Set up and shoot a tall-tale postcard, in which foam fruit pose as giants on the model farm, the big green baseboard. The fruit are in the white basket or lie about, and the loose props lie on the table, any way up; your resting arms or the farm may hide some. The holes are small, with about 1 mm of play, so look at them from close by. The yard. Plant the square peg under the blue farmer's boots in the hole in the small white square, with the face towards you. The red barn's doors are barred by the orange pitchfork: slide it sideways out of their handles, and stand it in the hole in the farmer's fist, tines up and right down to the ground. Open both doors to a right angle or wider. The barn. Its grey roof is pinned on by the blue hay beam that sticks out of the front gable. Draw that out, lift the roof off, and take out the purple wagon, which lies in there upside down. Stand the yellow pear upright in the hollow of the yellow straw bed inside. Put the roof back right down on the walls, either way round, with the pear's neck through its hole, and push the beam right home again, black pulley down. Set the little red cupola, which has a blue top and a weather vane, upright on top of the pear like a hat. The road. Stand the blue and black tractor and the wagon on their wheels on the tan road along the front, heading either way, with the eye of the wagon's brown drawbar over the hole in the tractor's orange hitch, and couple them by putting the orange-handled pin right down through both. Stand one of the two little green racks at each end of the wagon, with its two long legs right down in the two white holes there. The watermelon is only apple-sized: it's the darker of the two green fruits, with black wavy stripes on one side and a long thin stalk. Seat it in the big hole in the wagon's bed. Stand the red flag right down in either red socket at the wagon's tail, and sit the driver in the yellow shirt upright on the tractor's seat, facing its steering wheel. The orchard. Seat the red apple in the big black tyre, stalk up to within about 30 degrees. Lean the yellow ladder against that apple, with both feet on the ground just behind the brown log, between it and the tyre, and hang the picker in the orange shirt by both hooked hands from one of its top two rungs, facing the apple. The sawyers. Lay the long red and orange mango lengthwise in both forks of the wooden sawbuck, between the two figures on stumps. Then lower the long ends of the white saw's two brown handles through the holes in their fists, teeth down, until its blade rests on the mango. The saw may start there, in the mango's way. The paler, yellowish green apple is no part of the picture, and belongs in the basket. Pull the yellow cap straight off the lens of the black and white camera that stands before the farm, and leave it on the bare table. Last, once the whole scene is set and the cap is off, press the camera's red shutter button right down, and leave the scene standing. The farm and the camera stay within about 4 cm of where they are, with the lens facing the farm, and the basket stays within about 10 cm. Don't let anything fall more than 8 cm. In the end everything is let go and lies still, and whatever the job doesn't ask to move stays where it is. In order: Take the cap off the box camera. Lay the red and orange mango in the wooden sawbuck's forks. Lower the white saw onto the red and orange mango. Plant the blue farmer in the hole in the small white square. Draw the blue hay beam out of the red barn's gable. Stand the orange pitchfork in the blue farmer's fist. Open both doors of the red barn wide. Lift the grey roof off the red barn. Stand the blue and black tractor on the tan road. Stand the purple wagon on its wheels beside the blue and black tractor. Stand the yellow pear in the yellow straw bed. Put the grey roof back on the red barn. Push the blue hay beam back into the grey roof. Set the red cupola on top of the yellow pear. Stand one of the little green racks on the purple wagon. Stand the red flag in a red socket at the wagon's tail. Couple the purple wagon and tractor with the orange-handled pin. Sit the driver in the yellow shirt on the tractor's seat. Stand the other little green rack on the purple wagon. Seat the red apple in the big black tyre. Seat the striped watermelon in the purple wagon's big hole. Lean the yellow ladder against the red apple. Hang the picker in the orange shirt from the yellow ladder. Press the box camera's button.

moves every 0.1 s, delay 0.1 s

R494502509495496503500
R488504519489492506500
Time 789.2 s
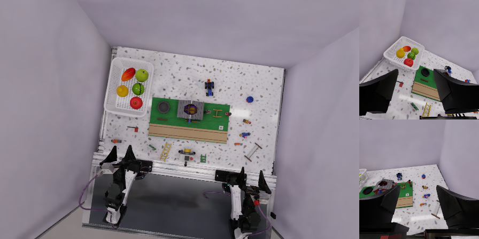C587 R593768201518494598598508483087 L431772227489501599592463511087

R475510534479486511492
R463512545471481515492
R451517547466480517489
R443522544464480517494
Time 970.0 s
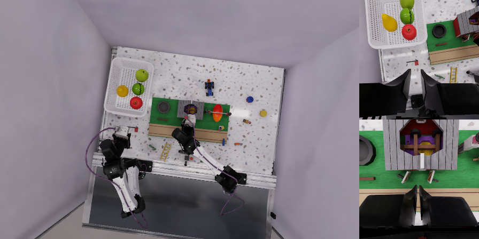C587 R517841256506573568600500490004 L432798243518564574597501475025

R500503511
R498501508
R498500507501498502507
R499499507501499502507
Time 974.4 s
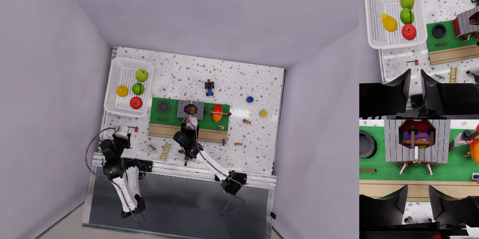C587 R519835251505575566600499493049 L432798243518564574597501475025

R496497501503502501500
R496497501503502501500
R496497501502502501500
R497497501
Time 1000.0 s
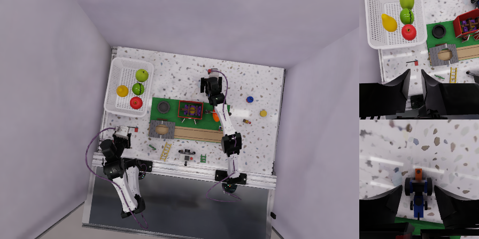C587 R550851319494579561600502507072 L432798243518564575597501476027

R500500499500500499477
R501500499500500500490
R501501499500500500490
R500501499500500500490
R500491499
R500482499
R501473499
R500465499
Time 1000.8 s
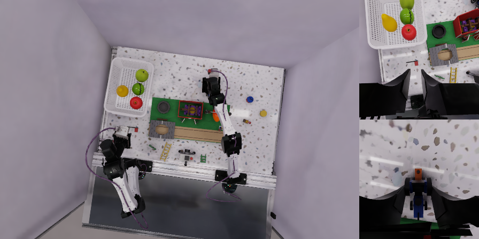C587 R550850319494579561600501507056 L432798243518564575597501476027

R500462500
R500466500
R501473497
R501476497
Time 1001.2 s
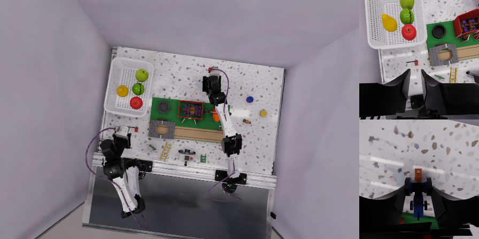C587 R550844320494579561600501507056 L432798243518564575597501476027

R501480498
R501481499
R500483500
R500484500
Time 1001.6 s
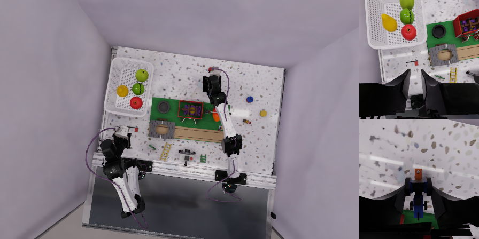C587 R550843319495580560600501507056 L432798243518564575597501476027

R500483501
R500483501
R500484502
R500487501
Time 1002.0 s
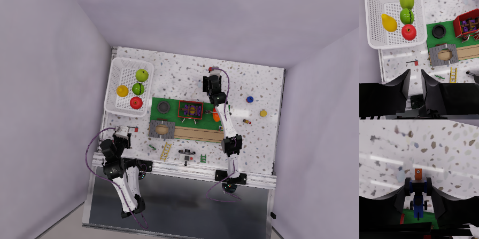C587 R550841319495580560600501507056 L432798243518564575597501476027

R500490500
R500493500
R500493500
R500493501
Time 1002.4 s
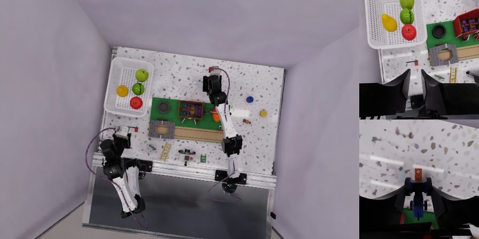C587 R550840319495580560600501507056 L432798243518564575597501476027

R500492501
R500493501
R500493501
R500494501
R500497501
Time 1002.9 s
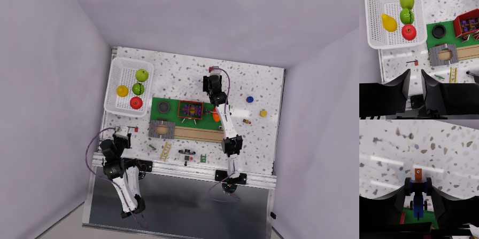C587 R550839319494579561600501507056 L432798243518564575597501476027

hold
hold
R500502500
R500502500
R500502500
R500502500
hold
R500502500
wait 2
R497491493499495499490
R494479487499490499490
R490460473499481498490
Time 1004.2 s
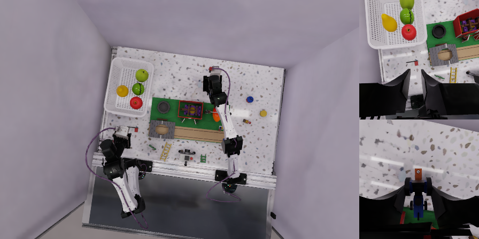C587 R550838319494579561600501508056 L432798243518564575597501476027

R485443460498474497490
R482435448498469497490
R480438440498466497490
R479450433496463496490
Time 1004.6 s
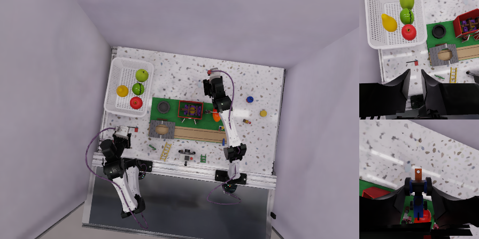C587 R549818311484576563596498527056 L432798243518564575597501476027

R481462428494462495490
R480482422493458495490
R480497416492455495490
R479528416490454495490
